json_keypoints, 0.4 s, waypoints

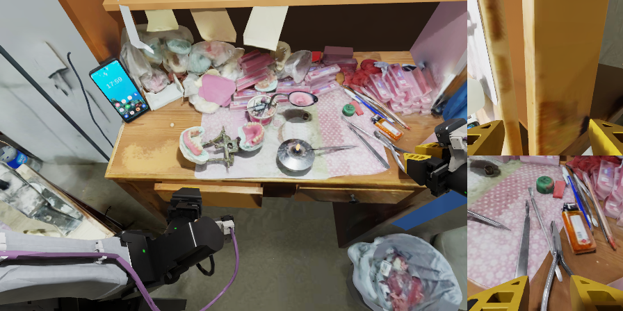R 361 -310 218, 74 46 -49, 56 -82 8, 24. L 224 141 150, 77 0 -63, -63 -4 -77, 57. Camera 56 -1 707, 48 11 -87, 12 -99 -6
{"right": {"points": [272.8, -365.6, 276.9, 348.8, -292.1, 216.0, 373.9, -328.6, 219.3]}, "left": {"points": [131.4, 141.3, 226.2, 199.8, 139.4, 120.4, 248.6, 142.4, 179.8]}}

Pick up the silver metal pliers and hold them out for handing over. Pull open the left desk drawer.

{"right": {"points": [280.9, -370.0, 267.9, 355.5, -294.8, 207.4, 381.1, -330.3, 210.7]}, "left": {"points": [149.5, 130.0, 214.5, 215.8, 134.9, 107.6, 265.1, 137.8, 165.5]}}
